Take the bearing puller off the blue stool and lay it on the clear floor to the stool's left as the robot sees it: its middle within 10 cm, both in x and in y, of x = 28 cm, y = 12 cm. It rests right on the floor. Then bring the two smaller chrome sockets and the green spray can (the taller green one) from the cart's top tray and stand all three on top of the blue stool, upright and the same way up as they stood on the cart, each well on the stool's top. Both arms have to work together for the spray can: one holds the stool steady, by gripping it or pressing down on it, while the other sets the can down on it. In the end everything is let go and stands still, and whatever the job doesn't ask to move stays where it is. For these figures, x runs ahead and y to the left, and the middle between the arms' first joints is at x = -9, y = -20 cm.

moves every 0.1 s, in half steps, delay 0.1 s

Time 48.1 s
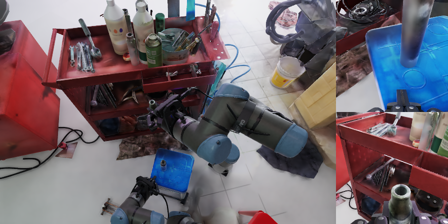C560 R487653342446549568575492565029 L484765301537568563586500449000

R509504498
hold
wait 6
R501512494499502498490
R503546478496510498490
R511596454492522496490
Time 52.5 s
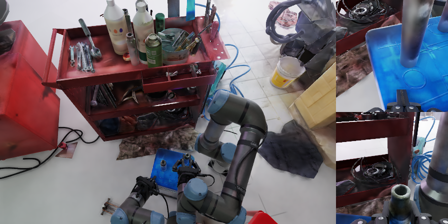C560 R525743325510542590599501489029 L484765301537568563586500449000

R500506500
R500500500
R500500500
R500498500
hold
R500498500500500500525
R500498500500500500525
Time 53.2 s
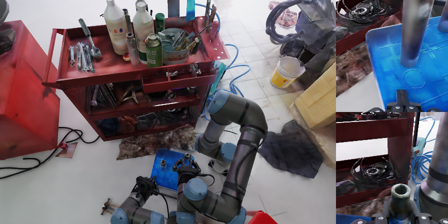C560 R525743325510542590599501489029 L484765301537568563586500449000

R500500500500500500525
R500500500500500500518
R500500500500500500505
hold
hold
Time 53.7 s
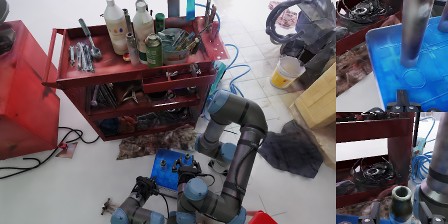C560 R525742325510542590599501489055 L484765301537568563586500449000

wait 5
R498480481
R495460464
R483428450494494499500
R473412450492488499500
R463392473485476494507
R462388496483470490507
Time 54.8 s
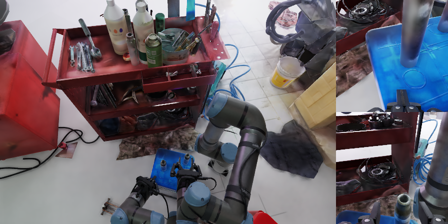C560 R522729317506546589600499493055 L484765301537568563586500449000

R461382514479464488514
R461382514480464490508
R461382514480462490514
R462382513480464490508
R464382515479464488514
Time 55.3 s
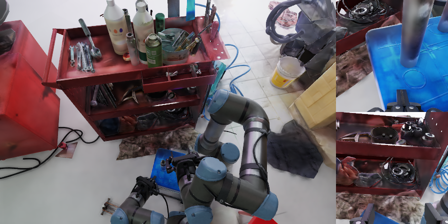C560 R513702319487559579597492522073 L484765301537568563586500449000

R462382516479464488508
R465394513483466490512
R468406511486472491505
R482448503494484495505
R491480502496494498500
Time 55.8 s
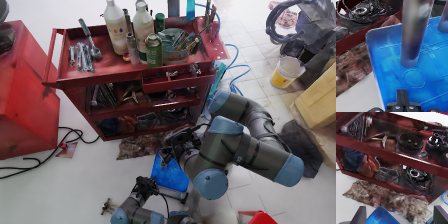C560 R505677323474571565587489547088 L484765301537568563586500449000

hold
hold
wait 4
R498498501
R490494510497496500500
R480486523494494499500
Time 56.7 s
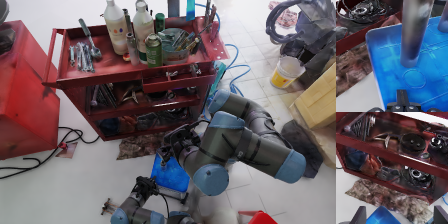C560 R504676323473572564587490549088 L484765301537568563586500449000

R467476537492490499500
R459466548490488500500
R454456562490486503500
R453444577491486504500
R455432591493484508500
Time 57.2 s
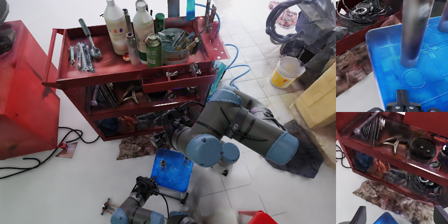C560 R496669333467576556582493557088 L484765301537568563586500449000

R460422604496484511500
R469414615500484513500
R480406624504488515500
R493402628508490517500
R507400630512492516500
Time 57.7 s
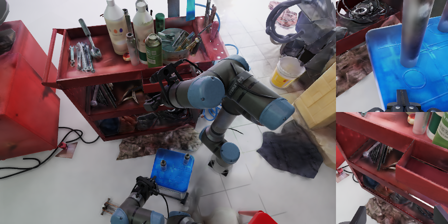C560 R488650358454573551575501566088 L484765301537568563586500449000

R519404626514494515500
R530410617515496514500
R536420603514498512500
R536432585514500509500
R529448563512500506500
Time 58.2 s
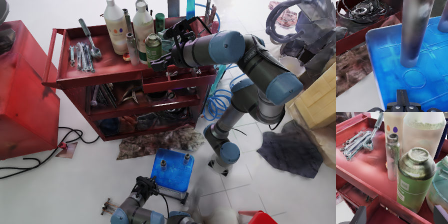C560 R493630385444562556572502569088 L484765301537568563586500449000

R520468537508500504500
R510486517
R504496505
hold
hold
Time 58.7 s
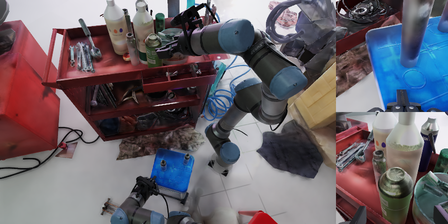C560 R497624392443557559572500569088 L484765301537568563586500449000

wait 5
R492508506
R486516511
R482520519
R486516515
R485518516
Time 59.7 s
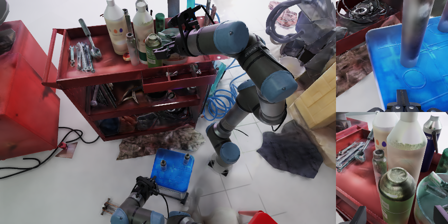C560 R494627394443558559572500569088 L484765301537568563586500449000

R485518516
R483520520
R483518518
R483520518
R483518518
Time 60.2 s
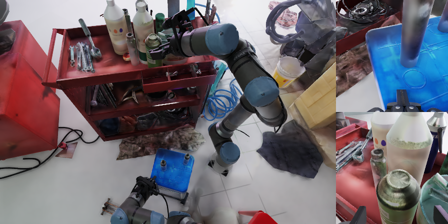C560 R490631397443558559572500569088 L484765301537568563586500449000

R483518520
R484518519
R483520520
R482520519
R481518522
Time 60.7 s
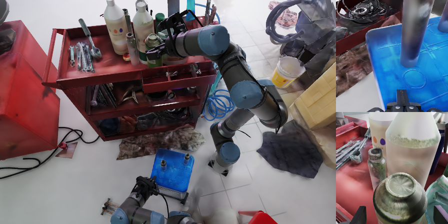C560 R486635401443558559572501569088 L484765301537568563586500449000

R482518519
R490512513500500500460
R495506504500500500460
R498502501500500500460
R501500502500500500460
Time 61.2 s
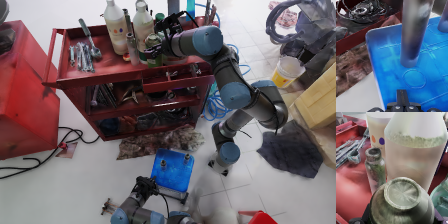C560 R484638404443558559572501569069 L484765301537568563586500449000

R501500502500500500460
R500500500500500500460
R500500500500500500460
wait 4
R500478500
R500456500
